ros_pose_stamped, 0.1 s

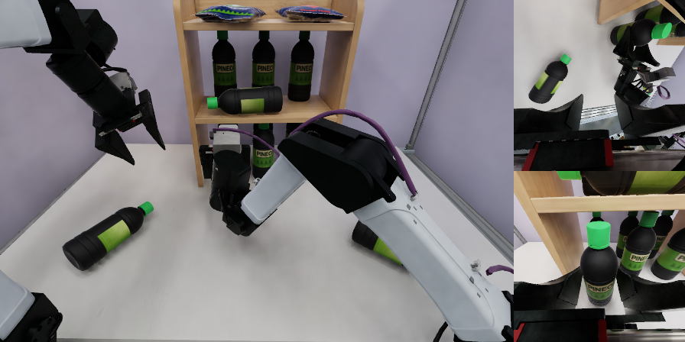R 469 87 111, 99 6 15, 6 -100 -1, 65. L 319 230 217, 39 -27 -88, 23 -89 38, 63. Camera -137 7 459, 84 0 -54, 0 -100 1
right_pose: {position: {x: 0.4692, y: 0.0867, z: 0.1111}, orientation: {x: -0.652, y: -0.015, z: -0.758, w: 0.025}}
right_gripper: {position: 0.0652}
left_pose: {position: {x: 0.3187, y: 0.2297, z: 0.2166}, orientation: {x: 0.957, y: 0.154, z: 0.177, w: 0.171}}
left_gripper: {position: 0.0632}

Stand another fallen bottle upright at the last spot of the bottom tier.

right_pose: {position: {x: 0.5052, y: 0.0914, z: 0.0966}, orientation: {x: -0.669, y: -0.032, z: -0.743, w: 0.013}}
right_gripper: {position: 0.0241}
left_pose: {position: {x: 0.3316, y: 0.2318, z: 0.2292}, orientation: {x: 0.959, y: 0.020, z: 0.258, w: 0.113}}
left_gripper: {position: 0.0596}
